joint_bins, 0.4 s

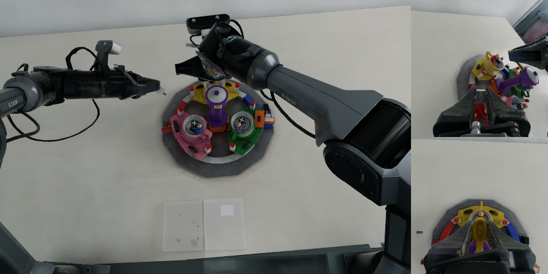R joints 41 123 -102 -22 54 48, 436 -16 143, 49 3 -87, 6 -100 0, 26. L joints 6 117 -65 -80 53 86, 421 130 125, 34 -77 -54, -58 -62 52, 16. Camera 2 0 695, 43 2 -90, -4 -100 -4

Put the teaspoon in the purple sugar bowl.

132 121 140 125 125 134 0 128 128 128 128 128 128 0
